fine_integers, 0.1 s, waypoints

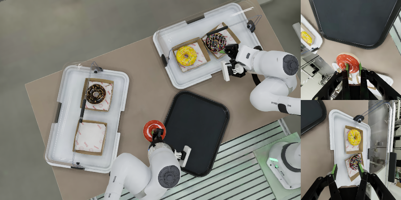R 502 -265 109, 49 26 -83, 86 0 51, 72. L 303 149 114, 42 -4 -91, -75 54 -37, 36. Camera 221 197 1299, 19 -8 -98, -38 -93 0
50220,-26470,10920,19244,20758,8106,7200,30331,14870,11385,-13122,24244,-3401,3555

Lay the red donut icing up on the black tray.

50322,-26790,10930,18465,21330,8069,7218,29618,13206,11362,-13086,24289,-3399,36
